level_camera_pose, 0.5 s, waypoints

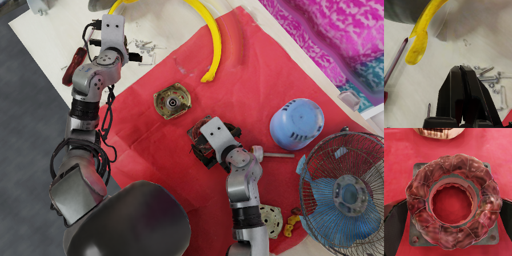R 41 919 185, -43 72 54, 79 1 61, 81. L -172 877 426, 7 65 76, 100 1 -10, 0. Camera 949, 0 98 22, 100 0 0
R510730296457572554579501561081 L457719357507565576600501490000

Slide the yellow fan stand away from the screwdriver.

L446702352525561575588518456044
